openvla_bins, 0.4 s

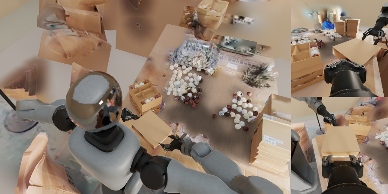R 114 259 1195, -51 -2 86, 74 -52 42, 71. L -38 138 1291, 89 26 37, 4 76 -65, 0. Camera 1273, 0 -62 -78

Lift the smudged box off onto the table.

129 140 142 128 128 128 175 128 141 141 128 128 128 0
